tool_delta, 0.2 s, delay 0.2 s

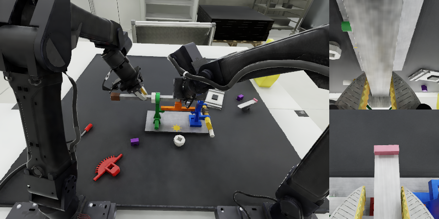R 85 364 518, -6 69 72, 100 7 2, 28. L -61 384 518, 54 84 -1, 1 0 100, 16. Camera 522, 2 65 76, 100 -4 0

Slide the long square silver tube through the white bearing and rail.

R499508502496500500499 L500500500500500500484
